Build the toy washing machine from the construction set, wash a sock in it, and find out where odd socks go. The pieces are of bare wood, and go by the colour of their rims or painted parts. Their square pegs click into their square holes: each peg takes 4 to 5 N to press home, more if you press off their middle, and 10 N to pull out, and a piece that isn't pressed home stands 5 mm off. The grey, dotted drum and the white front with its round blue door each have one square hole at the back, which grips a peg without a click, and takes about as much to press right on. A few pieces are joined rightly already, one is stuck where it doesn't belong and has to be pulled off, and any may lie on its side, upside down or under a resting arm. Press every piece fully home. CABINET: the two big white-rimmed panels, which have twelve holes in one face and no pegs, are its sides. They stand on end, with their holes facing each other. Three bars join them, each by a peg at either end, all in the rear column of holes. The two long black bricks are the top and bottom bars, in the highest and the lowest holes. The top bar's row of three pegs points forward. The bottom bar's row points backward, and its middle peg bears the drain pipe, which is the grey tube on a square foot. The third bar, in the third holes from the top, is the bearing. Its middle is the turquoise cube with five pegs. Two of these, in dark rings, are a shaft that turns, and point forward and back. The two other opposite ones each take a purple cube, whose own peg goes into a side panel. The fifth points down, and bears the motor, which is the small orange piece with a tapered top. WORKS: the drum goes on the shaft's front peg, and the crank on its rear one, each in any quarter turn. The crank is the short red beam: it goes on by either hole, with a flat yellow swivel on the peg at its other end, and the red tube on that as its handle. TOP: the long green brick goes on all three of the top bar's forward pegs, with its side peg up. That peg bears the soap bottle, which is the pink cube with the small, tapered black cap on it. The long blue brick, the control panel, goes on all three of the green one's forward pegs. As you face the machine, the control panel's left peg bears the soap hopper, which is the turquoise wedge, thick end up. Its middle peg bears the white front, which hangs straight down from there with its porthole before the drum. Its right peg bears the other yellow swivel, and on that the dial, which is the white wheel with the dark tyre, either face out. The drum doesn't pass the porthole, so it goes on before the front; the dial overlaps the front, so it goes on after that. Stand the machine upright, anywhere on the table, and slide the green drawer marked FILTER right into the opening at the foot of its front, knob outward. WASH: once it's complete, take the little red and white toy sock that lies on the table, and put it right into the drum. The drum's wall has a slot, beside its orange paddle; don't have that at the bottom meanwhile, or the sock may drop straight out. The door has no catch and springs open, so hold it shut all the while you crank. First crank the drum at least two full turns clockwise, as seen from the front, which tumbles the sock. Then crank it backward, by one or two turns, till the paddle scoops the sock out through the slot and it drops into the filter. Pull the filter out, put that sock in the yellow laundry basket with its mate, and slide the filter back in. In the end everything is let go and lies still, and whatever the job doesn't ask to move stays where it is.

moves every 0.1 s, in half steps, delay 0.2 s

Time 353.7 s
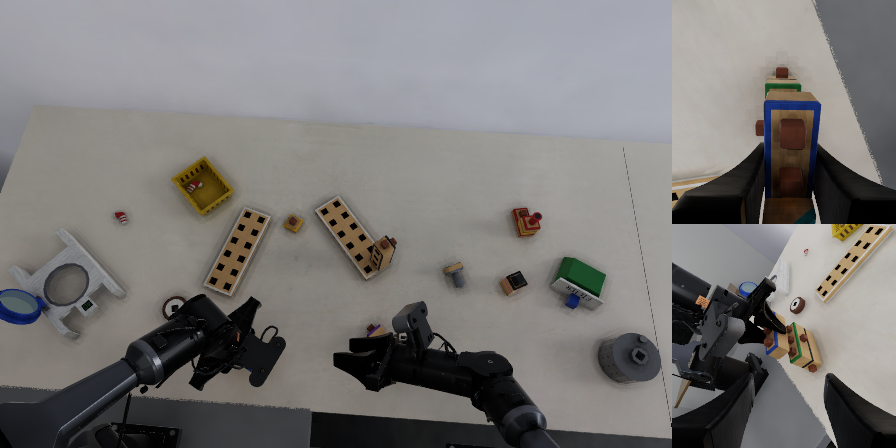C568 R501699276410537522543577548055 L454719278499600498447498415031

L501494504
L501494504
L501494504
L501496504
L503496503
L503498503
L503498503
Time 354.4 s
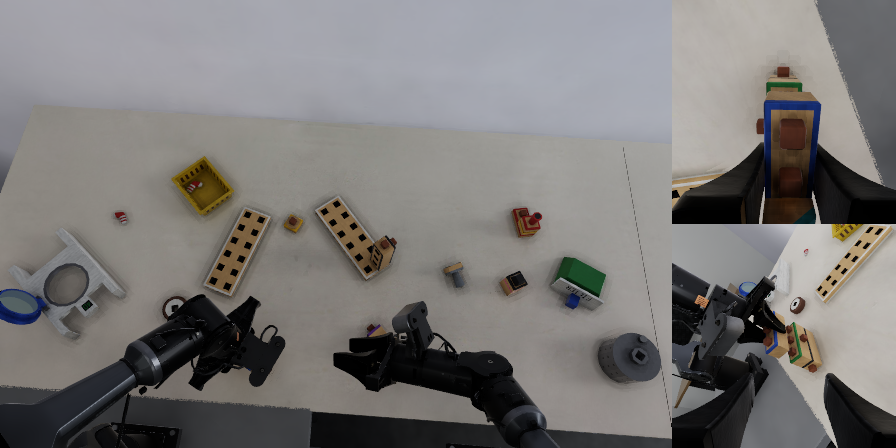C568 R501699276410537522543577548055 L454719278500600499447499415031

L503498503
L503498503
L503498503
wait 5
L501504499
L503510497
L504512499
L500516497
